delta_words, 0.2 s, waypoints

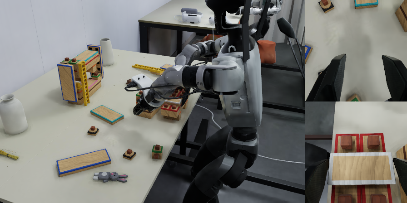R 77 568 999, -27 66 -70, -93 1 37, 73. L -39 507 842, -43 77 48, 74 -1 68, 42. Camera 638, 0 49 87, 100 0 0

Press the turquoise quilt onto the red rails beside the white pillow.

R right 1 up 16 away 6 tipaway 0 open 1 L right 0 close 1
